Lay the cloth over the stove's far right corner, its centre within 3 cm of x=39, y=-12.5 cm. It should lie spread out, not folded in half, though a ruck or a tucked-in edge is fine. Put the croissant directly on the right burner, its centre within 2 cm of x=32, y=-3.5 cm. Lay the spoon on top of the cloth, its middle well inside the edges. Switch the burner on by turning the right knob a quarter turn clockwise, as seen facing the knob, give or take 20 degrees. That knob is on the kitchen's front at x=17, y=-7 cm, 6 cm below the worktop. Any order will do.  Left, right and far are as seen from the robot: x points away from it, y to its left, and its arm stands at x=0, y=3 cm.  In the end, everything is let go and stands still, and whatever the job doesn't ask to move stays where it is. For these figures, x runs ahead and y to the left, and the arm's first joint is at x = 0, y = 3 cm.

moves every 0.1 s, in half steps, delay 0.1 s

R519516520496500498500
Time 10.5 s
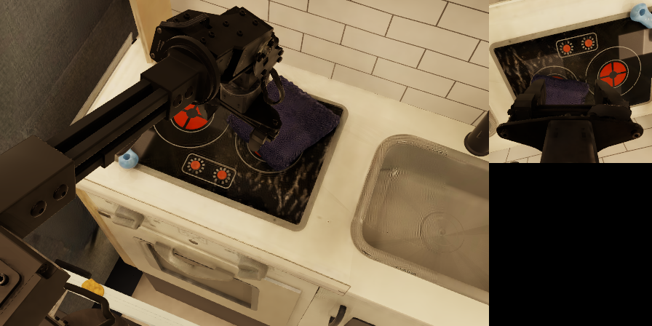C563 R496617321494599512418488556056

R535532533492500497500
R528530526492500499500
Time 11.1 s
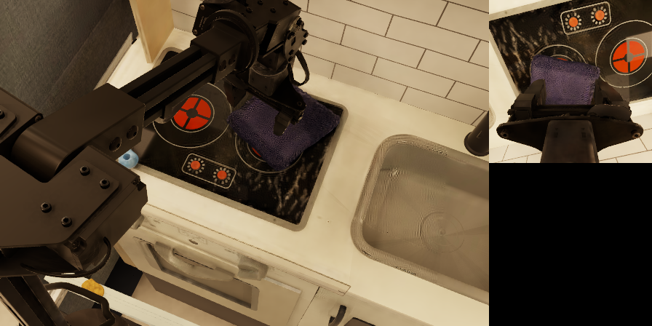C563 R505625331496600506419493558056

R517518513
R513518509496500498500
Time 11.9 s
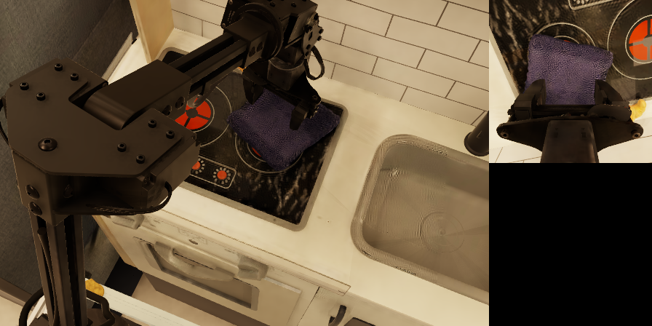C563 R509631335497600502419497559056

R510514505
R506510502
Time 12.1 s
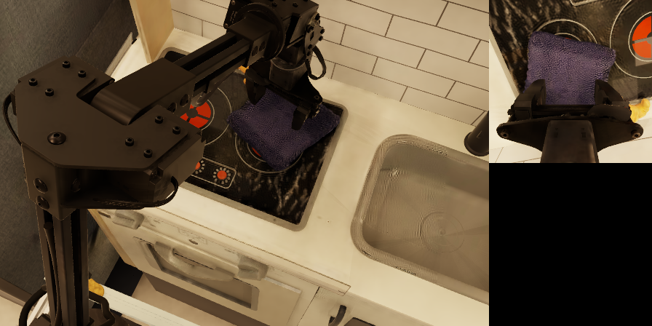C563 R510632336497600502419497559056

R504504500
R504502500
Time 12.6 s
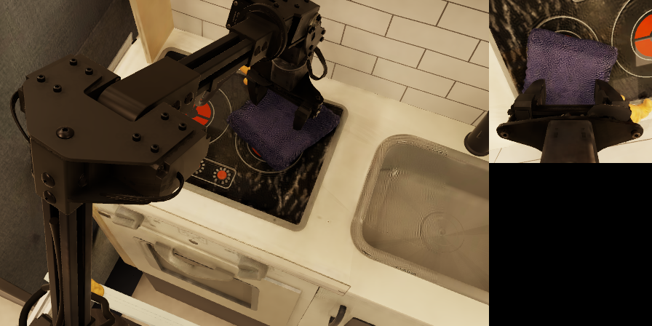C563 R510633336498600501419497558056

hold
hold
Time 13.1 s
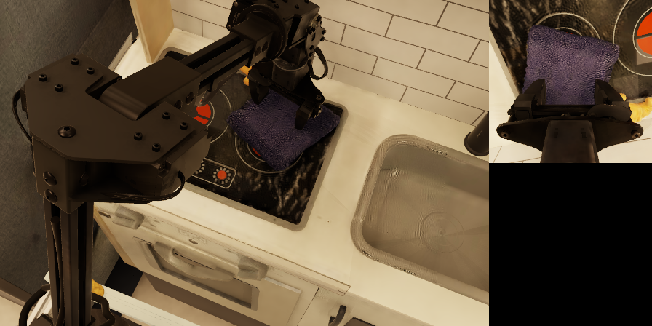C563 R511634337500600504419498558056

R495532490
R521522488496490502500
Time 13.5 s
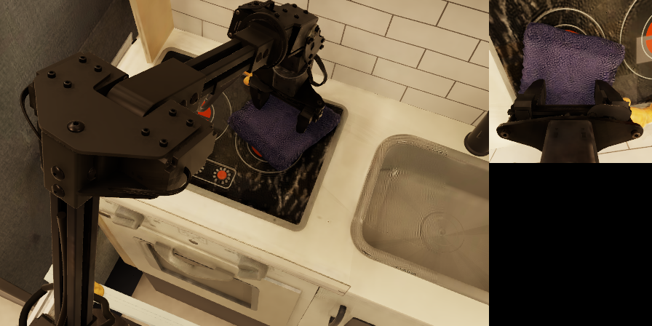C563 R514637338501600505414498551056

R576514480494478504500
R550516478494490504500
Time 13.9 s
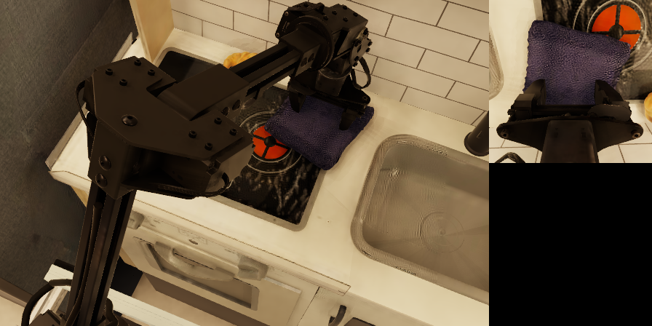C563 R525637337501600504408499539056

R543514485496490504500
R531514484496494504500
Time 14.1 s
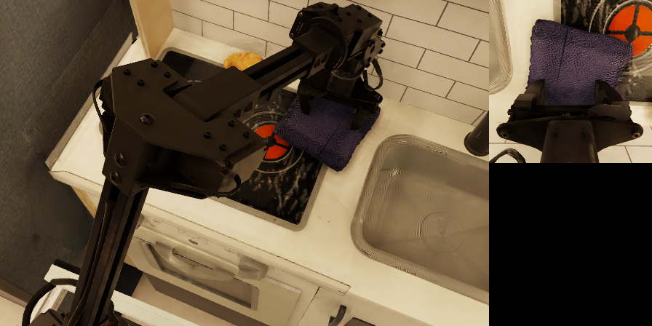C563 R529637337501600504406500534056

R525512486496494504500
R521514488496494504500
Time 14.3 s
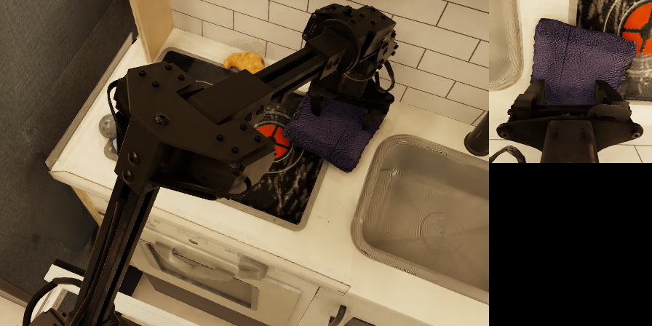C563 R531637337501600504405500531056

R521512488496494502500
R519512487496494504500
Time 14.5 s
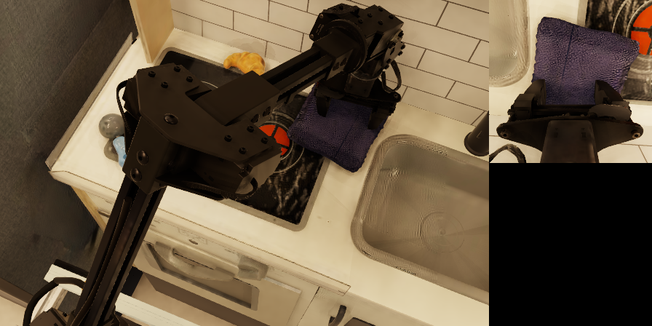C563 R533637337501600504404500529056

R517512487496496504500
R519512487496498504500
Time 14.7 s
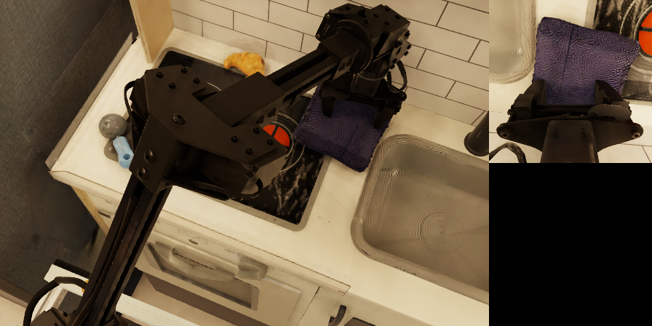C563 R535637337501600504404500527056

R517512487496496504500
R513512487
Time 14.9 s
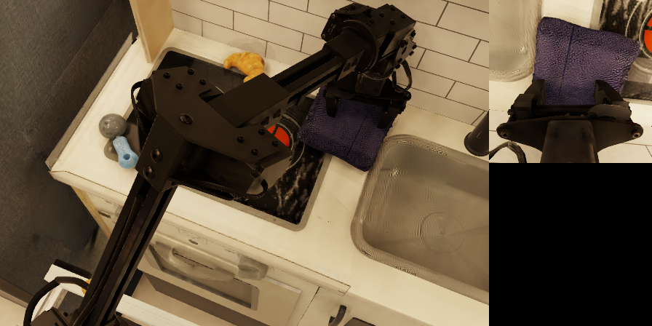C563 R536637337501600504403500525056

R509512487
R507512485
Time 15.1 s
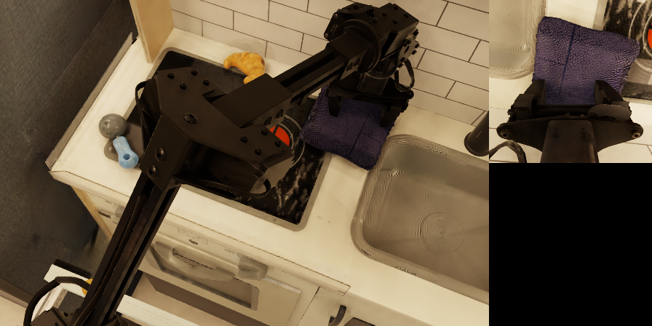C563 R536637337501600504403500525056

R505512484
R505510484
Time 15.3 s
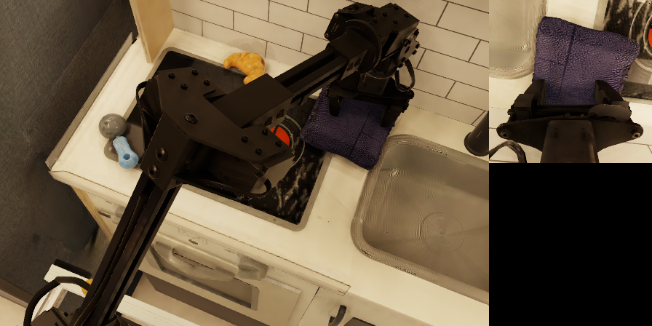C563 R536637337501600504403500525056

R505508488
R505506490
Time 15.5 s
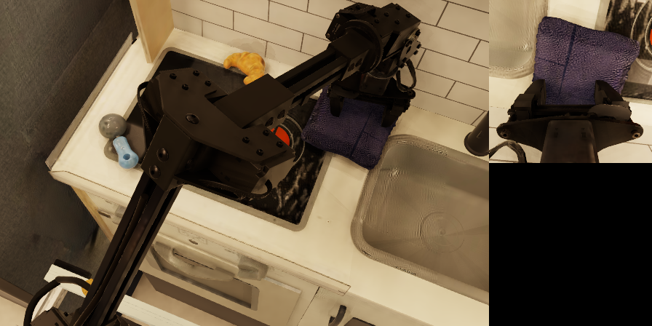C563 R537637337501600504403500525056

R503504492
R500504494
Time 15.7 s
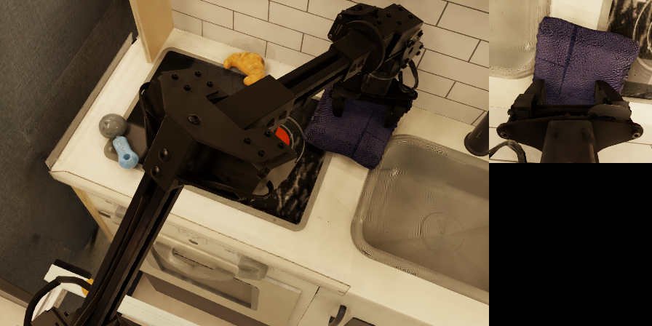C563 R537637337501600504403500525056

hold
R500504496
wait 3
R506468502507500493500
R509436509513498487500
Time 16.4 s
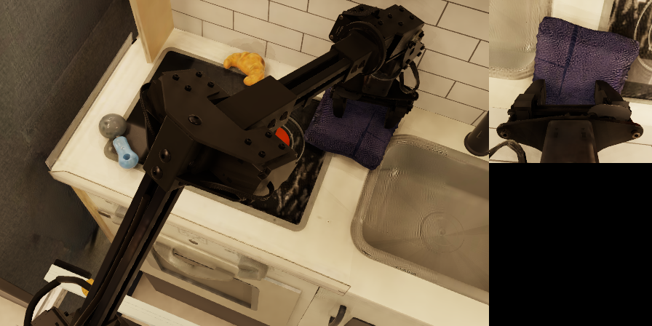C563 R538637336501600504403500525056

R497424514511508491500
R482424519506518494500
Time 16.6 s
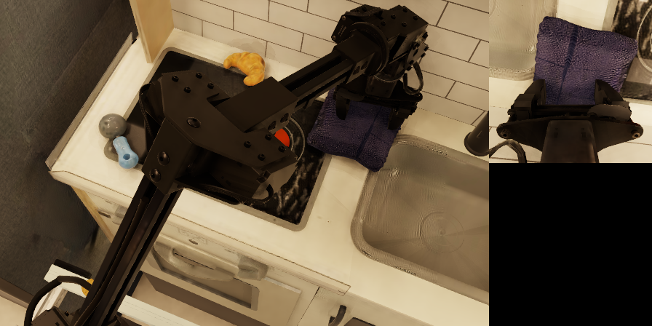C563 R539634334502600504404501527056

R451442536506516496494
R428468546504510498494
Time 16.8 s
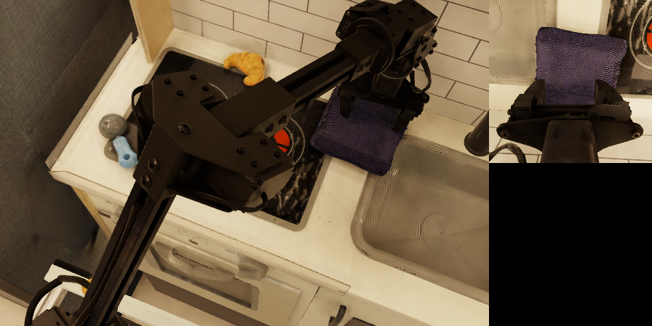C563 R538630334502600503407501537053

R417476556506504498500
R412484553504504498495
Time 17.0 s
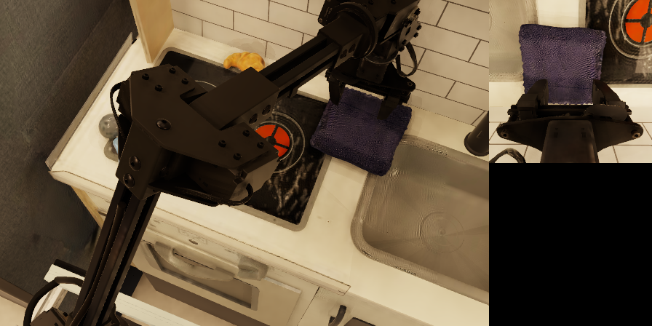C563 R531630337501600502409501541051

R412486549504508500500
R414484549506508500500
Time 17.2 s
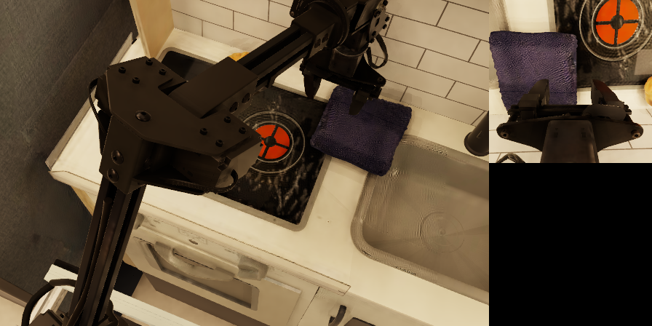C563 R524631340500600500411500546046

R414486549506508498495
R416488549506506498500
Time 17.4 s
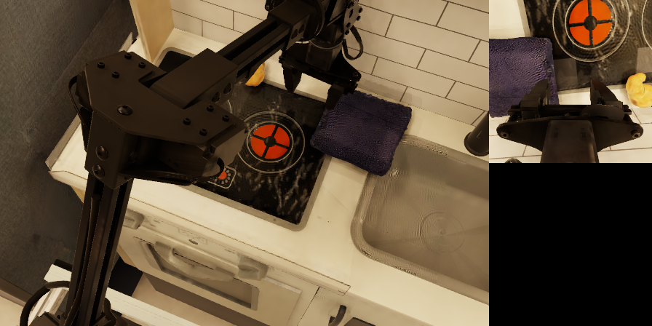C563 R517631342500600499414500551044

R426488542506504500500
R437486537506502500500
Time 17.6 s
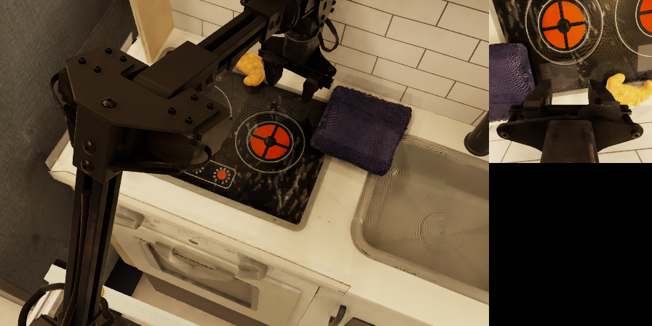C563 R511632345499600498416501554042

R458484529508500499500
R462486527508500499500
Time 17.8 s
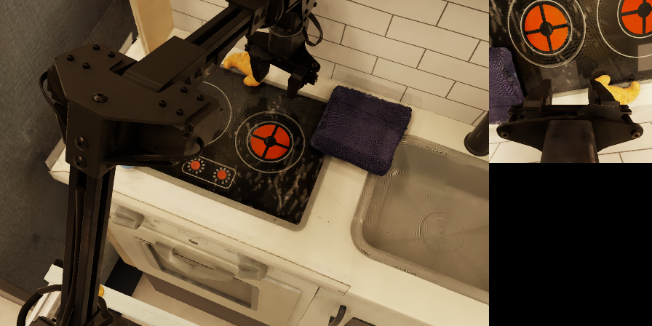C563 R509632346499600497416501555042

R462490525508502501500
R462492525508500501500
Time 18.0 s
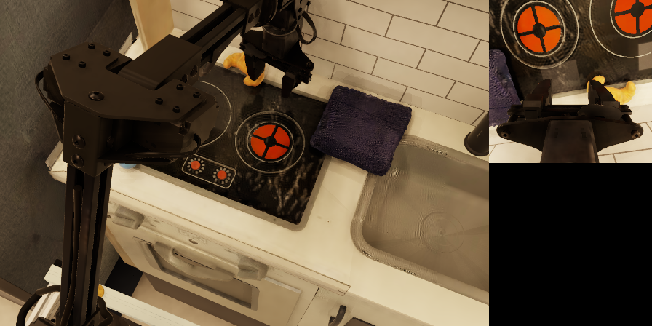C563 R507633347499600498418501557042

R462492523506500500500
R464490523506500500500
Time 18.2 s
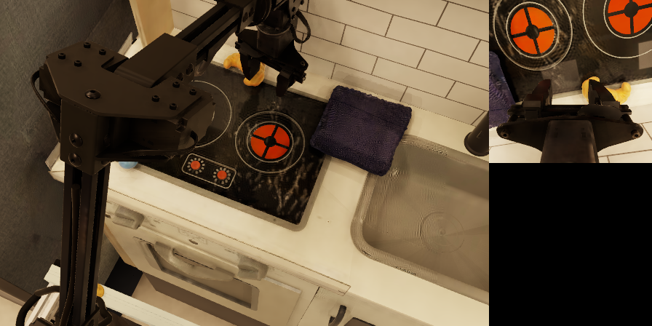C563 R506633348500600498418501558042

R464490523508500501500
R466492523508500501500
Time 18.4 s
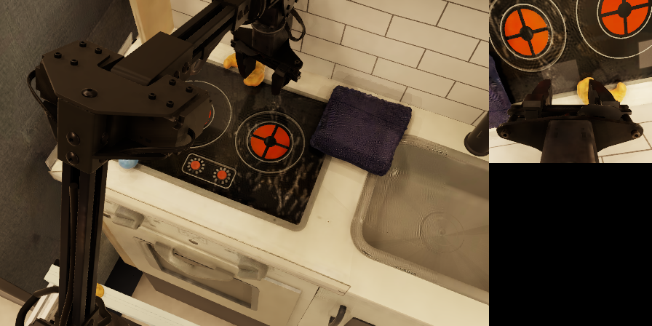C563 R505633348500600498419501559042

R466490523506500500500
R472488520506500500500
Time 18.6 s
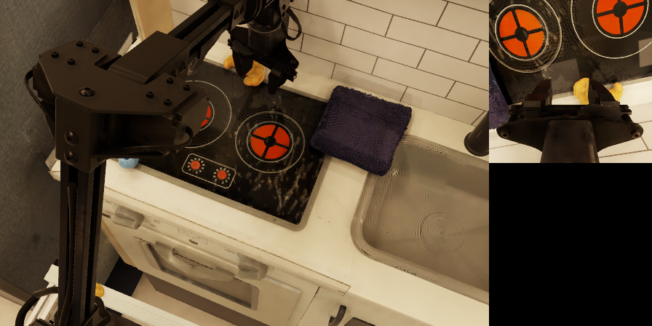C563 R504634349500600498420501560042

R474486518508498501500
R479486516508498501500
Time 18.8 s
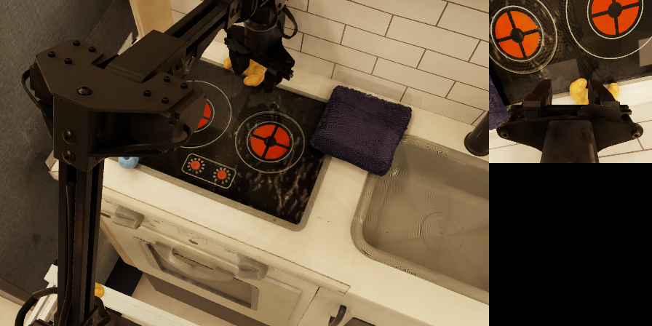C563 R503634349500600498420501560042

R479486516506498500500
R479486516506498500500
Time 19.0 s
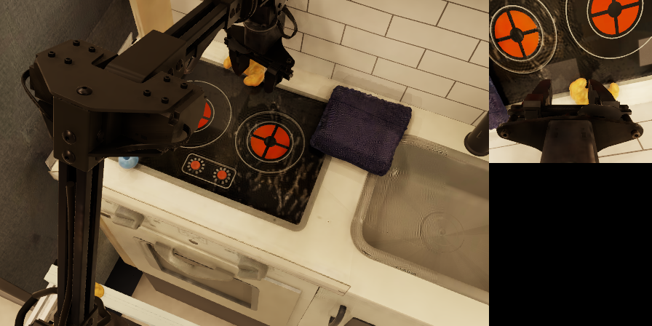C563 R503634349500600498420501560042

R481486517506498500500
R485488513506496500500
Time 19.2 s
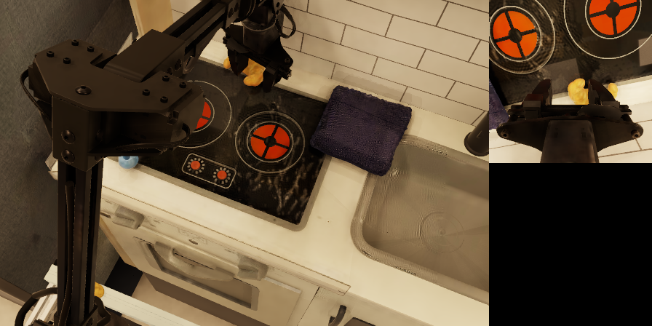C563 R502634350500600498419501559042

R491490509
R496496506
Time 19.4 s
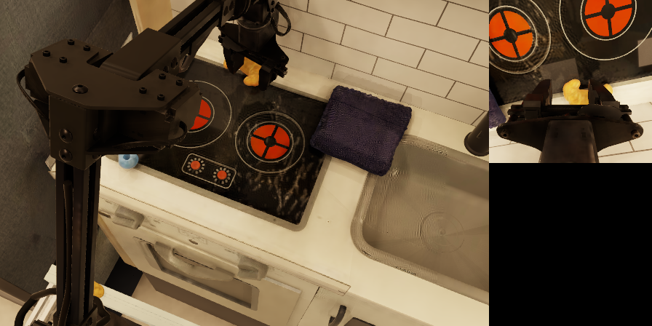C563 R501634350500600499419501559042

hold
hold
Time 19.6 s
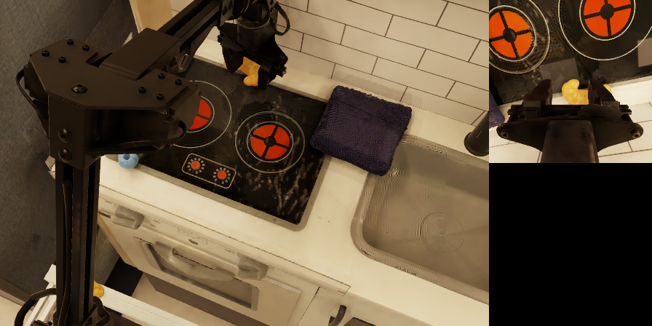C563 R501634350500600499419501558042

hold
R500512500
R500524500
R500526498
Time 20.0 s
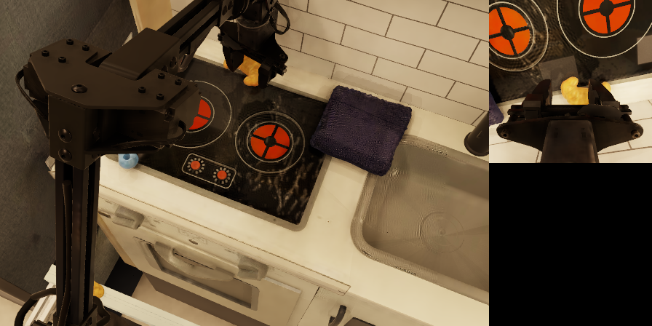C563 R501634351501600502419500558042

R498516496
R498518498
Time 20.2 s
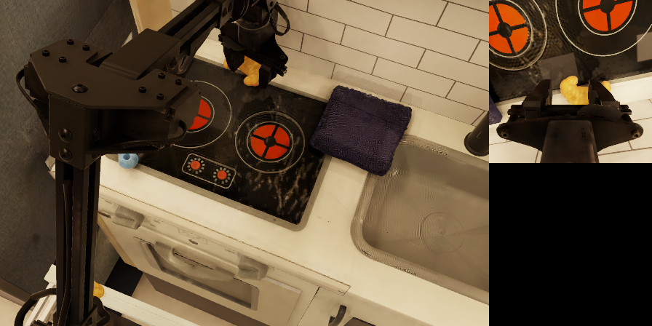C563 R501635351501600502419500558042

R498520498
R496524496
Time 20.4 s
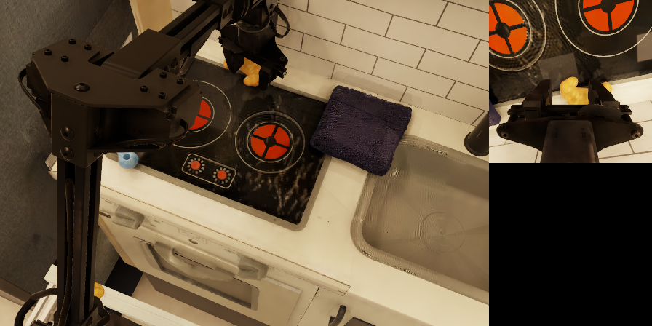C563 R501636352502600502419500558042

R496522496
R496522496
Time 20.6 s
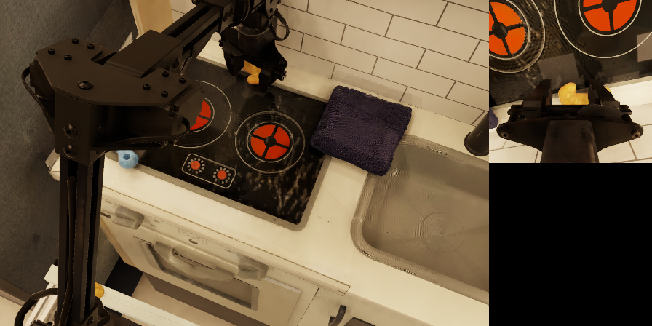C563 R501638352501600502419500558042

R498516496
R498512494496502502460
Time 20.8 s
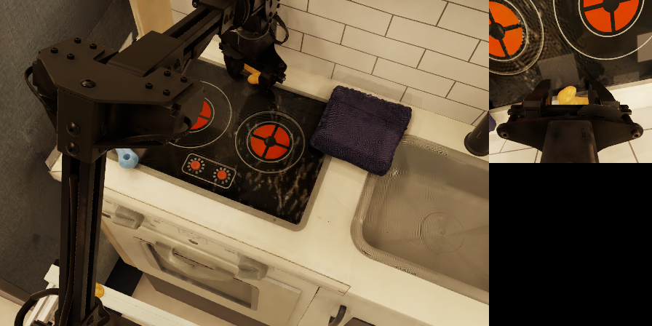C563 R501639352501600502419500558042

R498506496498500502460
R498506496498500502475
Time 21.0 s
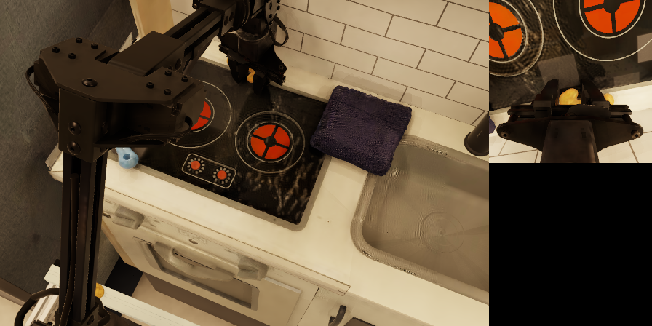C563 R501639352501600502419500558017

R498506496498500500484
R498506496498500500485
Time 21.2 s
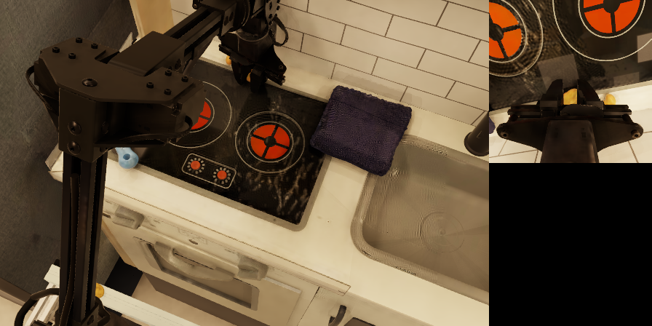C563 R501639352501600502419500558017

R498504498498500502485
R498504498
R498504498
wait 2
R504470500502494498490
R506440502506490498490
R516448475506488498490
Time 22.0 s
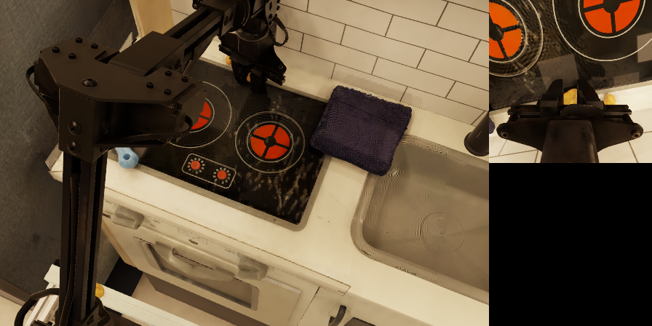C563 R501639351500600500418500557017

R524464446504488498490
R530474430502490498490
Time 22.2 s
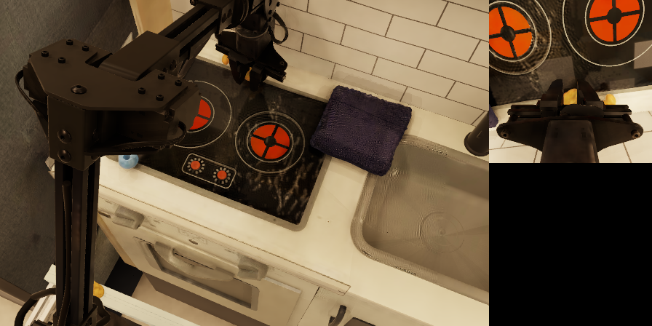C563 R501635346500600499414500551017

R527480458504496496490
R525482460504496496490
